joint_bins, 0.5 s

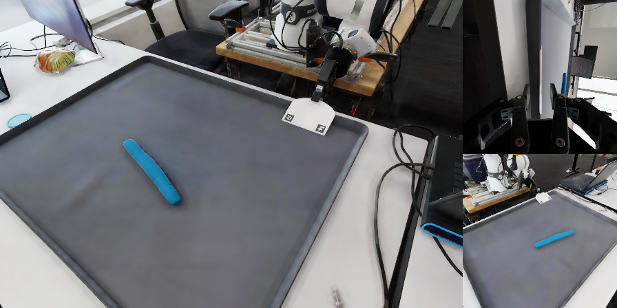R joints 41 33 25 -164 -117 91 98, 279 196 34, 93 1 -37, 37 -1 93, 35. Camera 878 362 461, -54 -42 -72, -57 82 -6

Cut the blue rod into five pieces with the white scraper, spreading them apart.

130 127 126 128 128 129 128 102
